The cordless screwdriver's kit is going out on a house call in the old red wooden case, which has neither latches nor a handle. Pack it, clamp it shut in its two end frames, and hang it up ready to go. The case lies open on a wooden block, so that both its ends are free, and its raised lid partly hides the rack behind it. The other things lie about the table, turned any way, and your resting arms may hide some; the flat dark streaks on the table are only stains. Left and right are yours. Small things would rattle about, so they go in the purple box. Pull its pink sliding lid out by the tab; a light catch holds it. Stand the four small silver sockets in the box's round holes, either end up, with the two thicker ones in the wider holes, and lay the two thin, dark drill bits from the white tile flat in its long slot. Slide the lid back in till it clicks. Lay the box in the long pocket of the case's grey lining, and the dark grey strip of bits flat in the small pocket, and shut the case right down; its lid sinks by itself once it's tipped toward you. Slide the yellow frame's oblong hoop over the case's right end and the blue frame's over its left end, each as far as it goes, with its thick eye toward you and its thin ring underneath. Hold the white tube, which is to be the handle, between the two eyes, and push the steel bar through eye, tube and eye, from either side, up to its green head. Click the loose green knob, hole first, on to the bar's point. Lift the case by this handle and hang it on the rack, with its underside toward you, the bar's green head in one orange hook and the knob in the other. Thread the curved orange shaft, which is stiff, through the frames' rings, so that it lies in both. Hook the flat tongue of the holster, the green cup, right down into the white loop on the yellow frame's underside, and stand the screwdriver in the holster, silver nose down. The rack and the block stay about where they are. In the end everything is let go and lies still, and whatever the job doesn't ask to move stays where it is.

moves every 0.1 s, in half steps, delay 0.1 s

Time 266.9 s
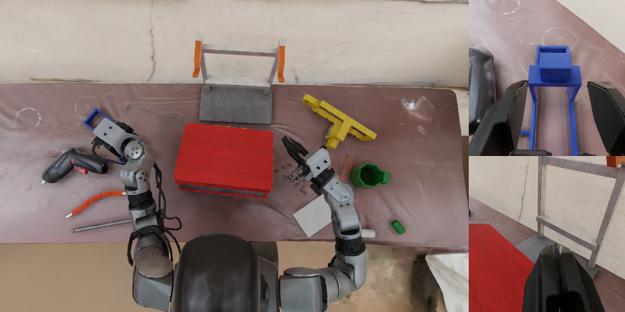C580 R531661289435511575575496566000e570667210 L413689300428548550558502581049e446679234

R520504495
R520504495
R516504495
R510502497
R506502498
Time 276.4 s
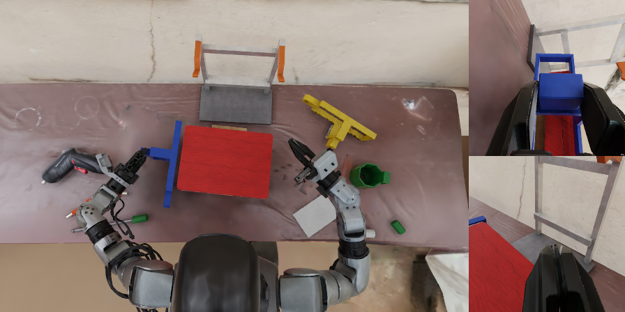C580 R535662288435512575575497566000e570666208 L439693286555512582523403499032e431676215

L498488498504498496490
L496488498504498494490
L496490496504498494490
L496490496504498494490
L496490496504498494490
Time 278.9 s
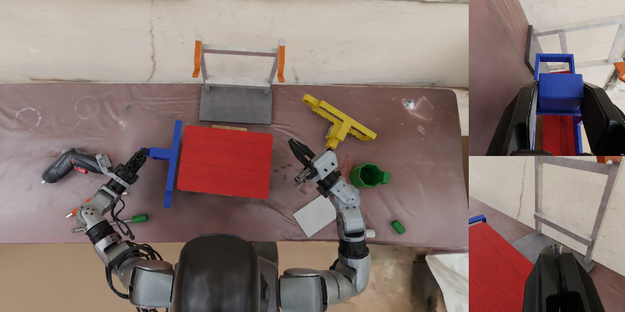C580 R535662288435512575575497566000e570666208 L439692286555511583522402499032e431677214

L500486498
L498490498
L498492498
L498492498
L498492498
L498492498
L498492498
L498492498
L498492498
L498492498
L498492498
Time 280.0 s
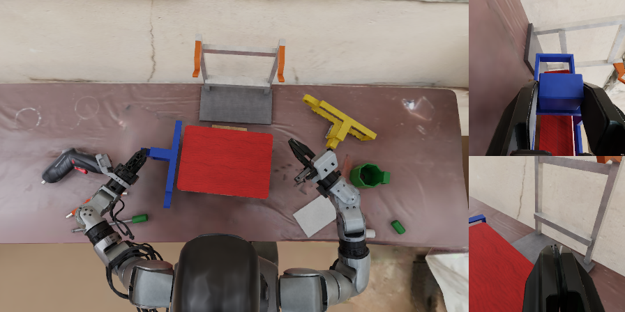C580 R535662288435512575575497566000e570666208 L439691286555511582521402500032e431677214

L498494498
hold
hold
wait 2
L504500500
L510502499
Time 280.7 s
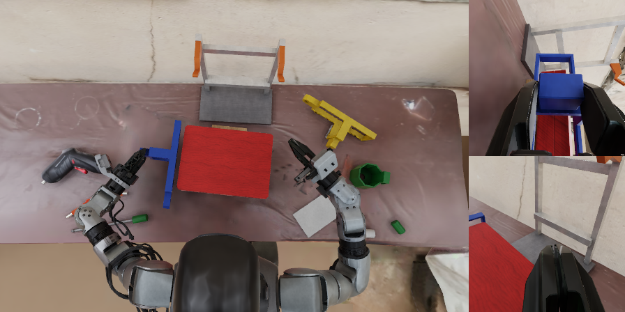C580 R535662288435512575575497566000e570666208 L439690286555510583520402499032e431677214

L512502499
L514504499
L512502501
L512502501
L510502501
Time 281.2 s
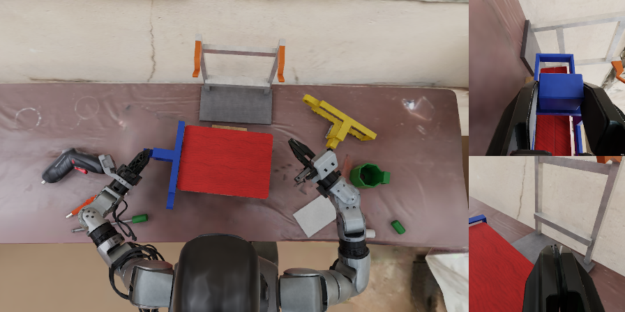C580 R535662288435512575575497566000e570666208 L442691285556510582520402499032e433678213

L512506499
L510506499
L510508501
L510508501500500496490
L510510499
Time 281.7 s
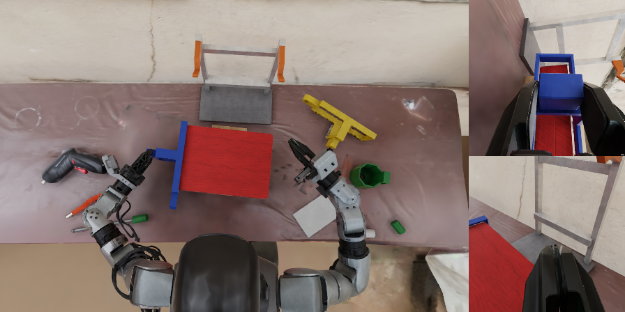C580 R535662288435512575575497566000e570666208 L443691285555510583519402498032e434679212

L512512499498500492490
L514514499497500490490
L512514499497500490490
L512512499500500492490
L514512499498500492490
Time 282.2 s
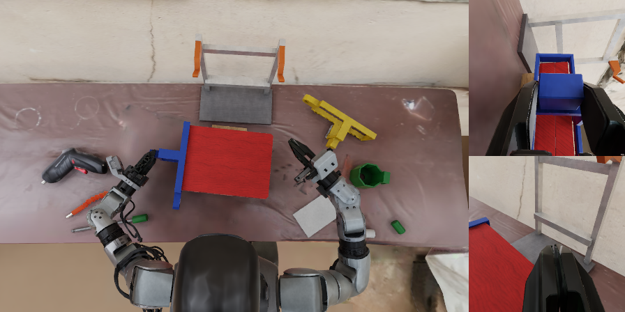C580 R535662288435512575575497566000e570666208 L445693285556507583514401499032e436680212

L514512501498500492490
L514512499497500490490
L516512499497502488490
L516510501497502490490
L514510501499502490490
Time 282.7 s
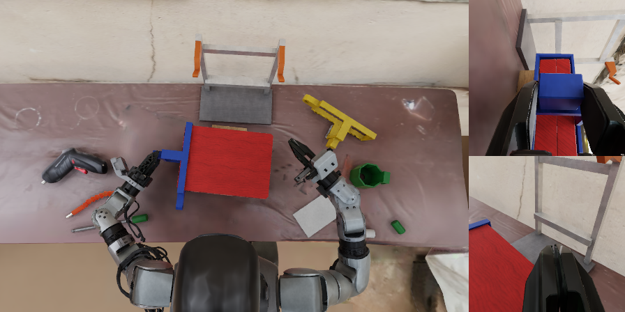C580 R535662288435512575575497566000e570666208 L447694285556504583508400500032e437681212

L516510501499502490490
L516512501497500490490
L512508501498500494490
L508506502
L504504502
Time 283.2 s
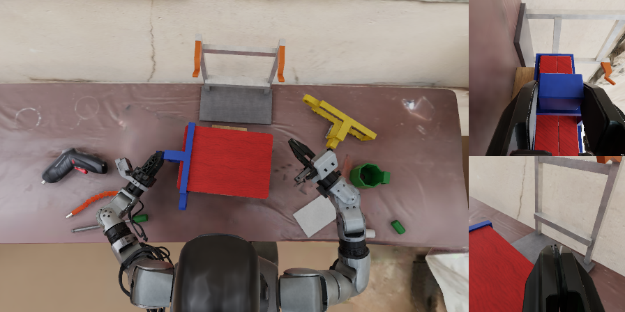C580 R535662288435512575575497566000e570666208 L449696285556501583502400500032e438682213

L504504502
L504504502
L504504502
L504504502
L504502500
hold
